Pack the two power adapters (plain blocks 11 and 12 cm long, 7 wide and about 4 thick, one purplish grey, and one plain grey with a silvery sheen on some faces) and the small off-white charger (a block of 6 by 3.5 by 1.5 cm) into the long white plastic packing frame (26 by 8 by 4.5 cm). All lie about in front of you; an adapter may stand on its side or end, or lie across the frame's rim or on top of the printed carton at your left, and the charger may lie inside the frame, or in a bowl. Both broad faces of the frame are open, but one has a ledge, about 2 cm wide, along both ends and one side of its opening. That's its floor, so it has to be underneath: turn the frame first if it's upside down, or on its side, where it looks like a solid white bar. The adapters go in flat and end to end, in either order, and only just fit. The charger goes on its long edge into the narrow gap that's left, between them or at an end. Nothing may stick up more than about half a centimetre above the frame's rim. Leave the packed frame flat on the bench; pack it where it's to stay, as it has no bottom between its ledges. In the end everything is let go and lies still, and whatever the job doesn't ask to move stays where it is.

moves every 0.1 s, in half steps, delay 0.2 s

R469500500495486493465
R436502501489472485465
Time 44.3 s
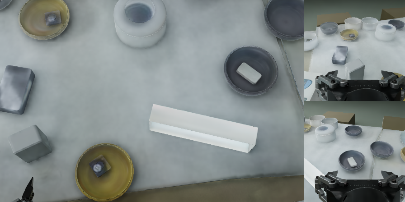C570 R594710321466558574590498543104e609672176 L431709291507559581600499492104e467672150

R393504503484454480474e639480587
R369510502482442478492e739390662
R361524501482434480500
R363552489478430477500e679354786
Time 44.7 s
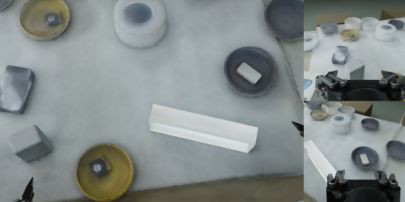C570 R579710321458568560578494562070e628667190 L431709291507559581600499492104e467672150

R378566494481434482500e593390788
R396566500486442487500
R421558503490456492500e477540644
R430546509491462494500e468550618
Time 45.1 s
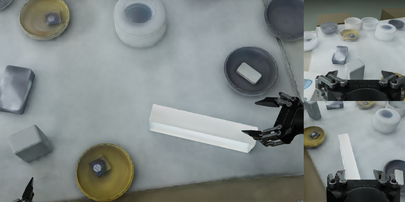C570 R554717320446578531546496589070e660644234 L431709291507559581600499492104e467672150

R461526512497478495500e478528573
R489506514
hold
hold
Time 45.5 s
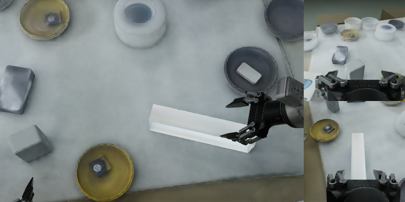C570 R542726320444582513523500597070e656651256 L431709291507559581600499492104e467672150

hold
R489524504
R474544507
R464556505
R463560508
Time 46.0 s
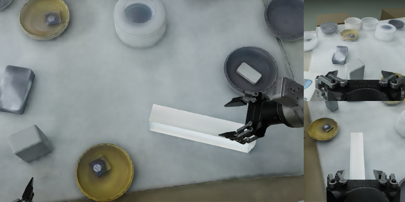C570 R540729321445582514523499597070e654654257 L431709291507559581600499492104e467672150

R466556507
R470548506498500502500
R487526505498500502464e490508518
R497508503498500500464e499494512
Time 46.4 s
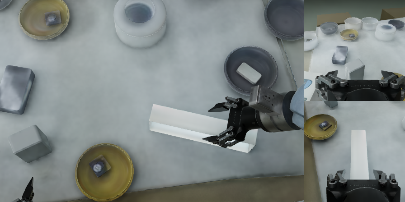C570 R533740322444582514523499597070e649663260 L431709291507559581600499492104e467672150

R503500503500500498474
R500500500500500500490
R498500500500500500490
R498500500500500500490
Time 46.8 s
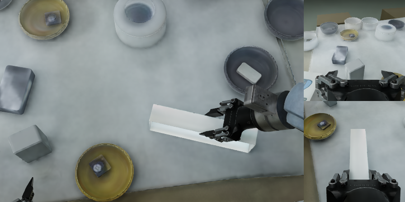C570 R532742323444582513523500597045e648663263 L431709291507559581600499492104e467672149

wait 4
R496476501497502503490 L502506502502508517490
R489450504493502505490 L503510505503516533490
R457436521476508515490e499444580 L511518506504526550493e456444468
R429442536462512526490 L512522511505534562500e444436467
R420464550453514527490 L519530506500536566500
R420482550447514525490e440498596 L515530507500534567500
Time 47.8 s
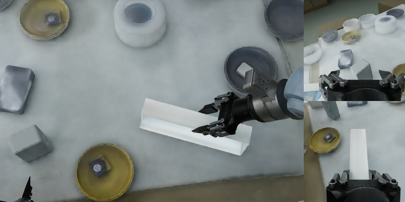C570 R525732323437578503526517595045e647658272 L430711293500557582593530479095e463666146

R419502552446512523490 L516528510498534567500
R421518552442512520490 L516530510496534567500
R422540551439510516490e391510597 L516530510495532569500
R425556553442506514490 L517534508493532568500
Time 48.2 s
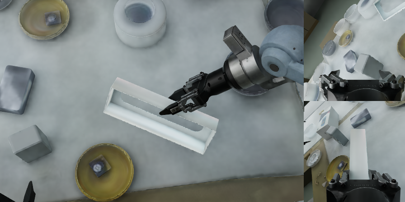C570 R505728330422560481526558577045e633660290 L431716295491555583558571459095e453658144

R438570552449504509490 L517534508490532567500
R449578548456506505490e345518563 L512534509490530567500
R477572538476504499490 L514530513490530567500
R502562529493504494490 L514534511485530568500
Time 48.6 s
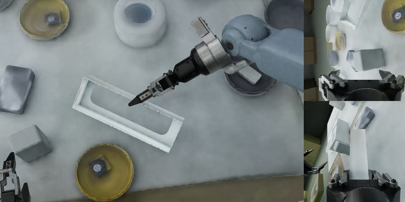C570 R488737336416537461517587546045e608664306 L432722297481552583503585447095e441656147

R510532521 L514534511483528568500
R505512505 L512534513483528568500
Re493482513 L512536513481526568500
Re493478515 L510536512481526570500e490544537
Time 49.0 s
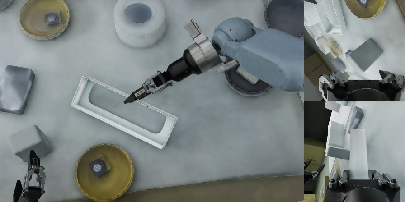C570 R486746340416536460519590539045e594666310 L432728299472549583450566444095e429659154

R504504501 L514536511478524565500e499544534
L508536510476522562500
L508526510484518548500
L505522507488512534500
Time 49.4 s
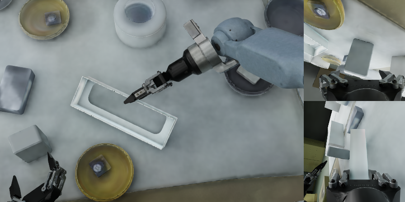C570 R486746340416535460519590539045e593664312 L433734301463544582416522450095e426666162

Re491482512 L503514503492506517500
Re491482512 L504506501
hold
hold
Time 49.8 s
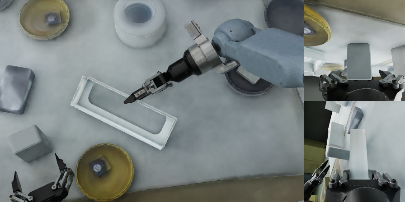C570 R486746340415535460519590539045e593663313 L434737302460543581410501456095e425670166

hold
R502500500500500500516
R502500500500500500516
R498496502500500502513
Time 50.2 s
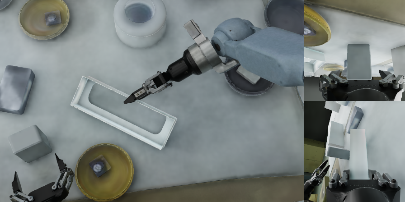C570 R486746340416536460520590539046e592662313 L434738302460543581410501456095e425670166

R495492503
R498496502
R498496500
hold
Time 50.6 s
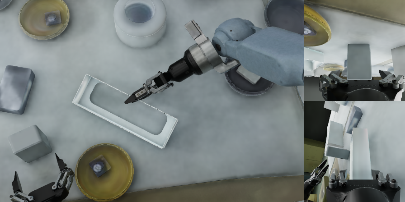C570 R487746340416536460520590539060e592662313 L434737302460543581410501456095e425670166

hold
R525492509502500500500 L489518520
R551486519504500499500 L477536540502498500500
R587464523523500491500 L471542547
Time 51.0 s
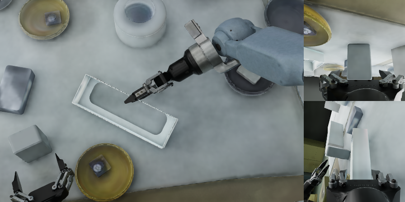C570 R487746340415535460519590539060e594661313 L434738303460543581410501456095e425671167

R601442514538498486500 L474542544
R602416500545492483500 L484524525500498502465
R595414488549488482500e628382464 L492508507500498502465
R599420485551486480500e613386451 L502502498500500500474
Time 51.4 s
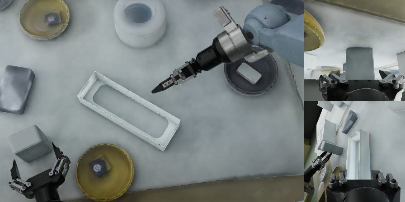C570 R504741346418547467526581552060e610651313 L429745310460542581411501455095e427677172

R610434485551484474500 L500502500500500500489
R611442487549482472500 L500500500500500500489
R611446489550480470500 L500500500500500500489
R612462492546480467500
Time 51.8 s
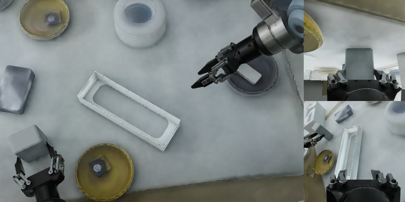C570 R527727346431570483533551580060e635629303 L429746311459542581411501454070e427679173

R608470491544480467500
R581480493532484474500
R555488491520488482500
R526496493510494490500
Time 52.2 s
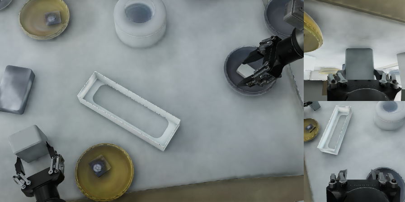C570 R553720347452588504528511595060e649617286 L429746311459542581411501454070e427679173

R505498495
hold
hold
hold
